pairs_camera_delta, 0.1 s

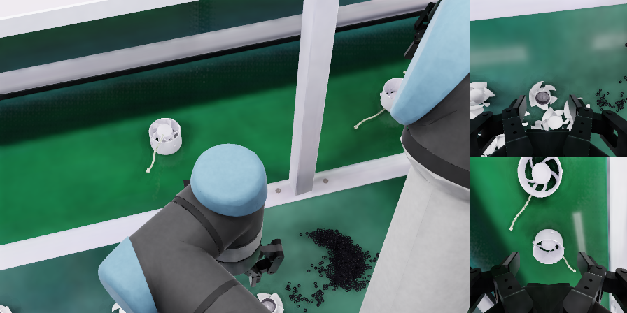R 294 -136 1108, -26 53 81, 0 84 -54, 73. L -8 169 931, -1 51 86, 99 -13 9, 54. Camera 925, 0 -54 -84

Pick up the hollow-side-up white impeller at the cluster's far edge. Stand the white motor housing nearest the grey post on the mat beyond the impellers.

R: position x=+0 y=+2 z=+2 rotation rx=-0.2 ry=+0.0 rz=+0.0 | L: position x=-1 y=+3 z=+2 rotation rx=-0.1 ry=-0.1 rz=+0.1
